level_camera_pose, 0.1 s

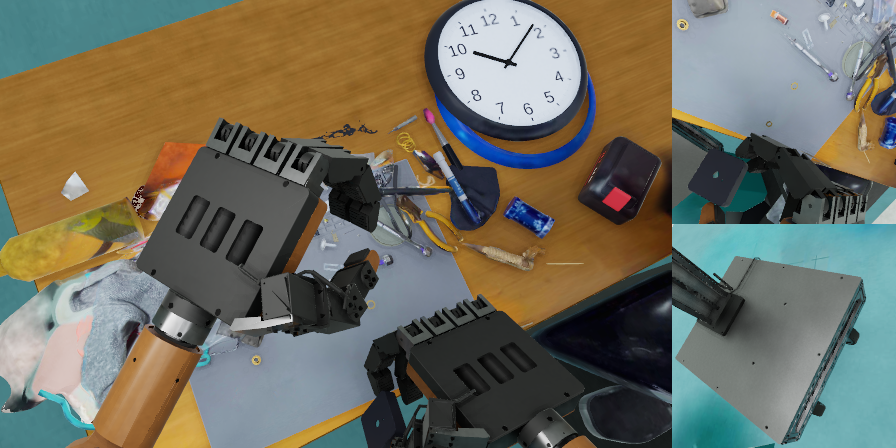R 141 667 -19, -25 79 -56, -17 -61 -78, 49, tips -92 -71 151, -114 -136 149, -76 -139 150, -37 -91 43, -18 -109 35. L 77 508 154, 72 69 -4, -6 13 99, 33, tips -96 79 144, -91 109 148, -68 128 146, -37 90 43, -18 109 35. Camera 760, 9 95 30, 100 -10 0
R535667245475579444483439422049t500500500i500500500m500500500r500500500l500500500 L519627288572569496494513599033t500500500i500500500m500500500r500500500l500500500

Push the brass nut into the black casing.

R536665241469569435483428432047t499500500m500501500 L519627288572569496494513599032i499501500l500500499
